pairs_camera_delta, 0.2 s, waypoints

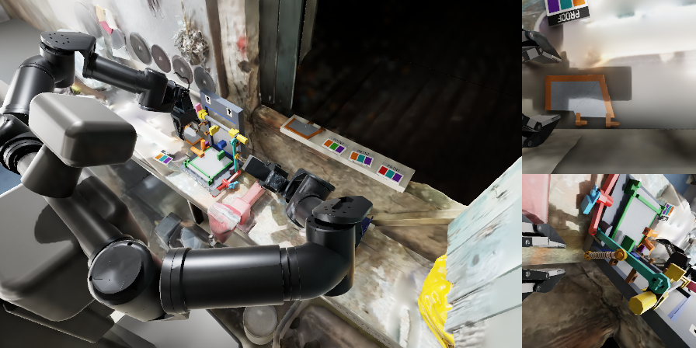R 3 -13 971, -36 -28 89, 55 -84 -4, 29. L -291 -165 1154, 4 63 78, 65 -61 46, 70. Camera 824, 0 -64 -77

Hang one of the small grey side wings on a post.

R: position x=+0 y=+0 z=+0 rotation rx=+0.0 ry=+0.1 rz=-0.1 grip=+1 | L: position x=+3 y=+0 z=+8 rotation rx=+0.9 ry=-1.3 rz=+0.9 grip=+1
